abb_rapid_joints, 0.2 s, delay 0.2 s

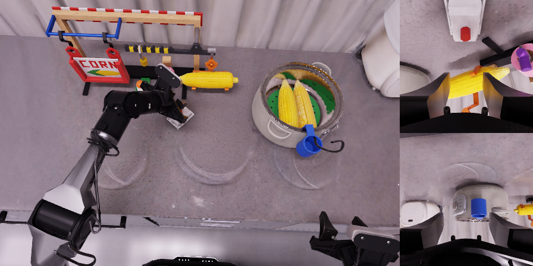R joints -28 32 -35 25 49 -30, 199 -327 172, 81 -10 -58, 12 99 0, 68. L joints -18 125 -117 -20 51 32, 530 65 119, 51 -44 -74, 67 74 2, 41. Camera 139 0 772, 40 -1 -91, 3 -100 2
T_ROB_R: MoveAbsJ [-28.3,31.6,-35.2,25.5,49.1,-30.0], vmax, fine, tool0;
T_ROB_R: g_MoveTo 67.6;
T_ROB_L: MoveAbsJ [-18.1,124.9,-117.3,-20.3,50.5,31.9], vmax, fine, tool0;
T_ROB_L: g_MoveTo 40.7;

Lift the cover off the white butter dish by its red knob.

T_ROB_R: g_MoveTo 68.1;
T_ROB_L: MoveAbsJ [-18.2,128.5,-114.5,-21.5,45.9,34.0], vmax, fine, tool0;
T_ROB_L: g_MoveTo 39.6;
